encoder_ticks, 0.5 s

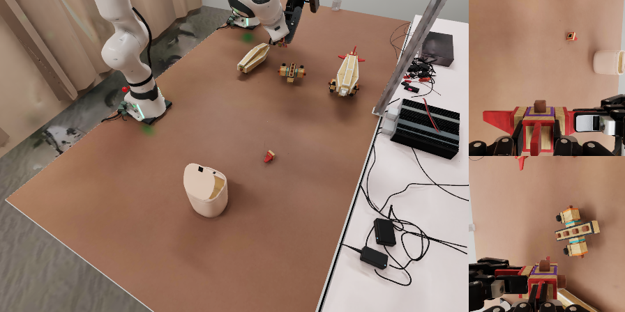R joints 17 2 11 -122 57 131 -9, 479 -119 306, -2 70 -71, 1 -71 -70, 6. L joints -8 25 -44 -108 -42 157 -9, 476 -63 289, 3 -75 -66, 1 -66 75, 31. Camera 861 -1146 848, -33 52 -78, 87 50 -3
2246,2072,2175,657,2691,3536,1945,6,1951,2332,1551,819,1566,3836,1951,31

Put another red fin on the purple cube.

2237,2051,2166,649,2682,3521,1948,19,1947,2338,1553,825,1573,3837,1948,0
